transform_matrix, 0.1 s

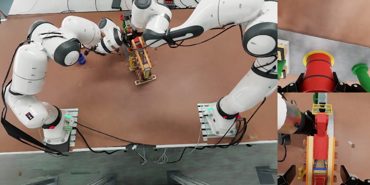R 428 -8 267, 31 7 -95, 30 -95 3, 90. L 570 38 52, 26 -42 -87, 85 53 0, 60. Camera -257 11 1030, 39 -1 -92, -5 -100 -1
right matrix: 0.901 0.301 0.313 0.428 0.293 -0.953 0.072 -0.008 0.321 0.027 -0.947 0.267; gripper: 0.090
left matrix: -0.456 0.850 0.262 0.570 0.739 0.526 -0.421 0.038 -0.496 0.002 -0.868 0.052; gripper: 0.060

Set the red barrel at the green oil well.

right matrix: 0.901 0.301 0.313 0.428 0.293 -0.953 0.073 -0.008 0.320 0.026 -0.947 0.267
left matrix: -0.455 0.851 0.264 0.570 0.735 0.526 -0.429 0.036 -0.503 -0.001 -0.864 0.055; gripper: 0.020
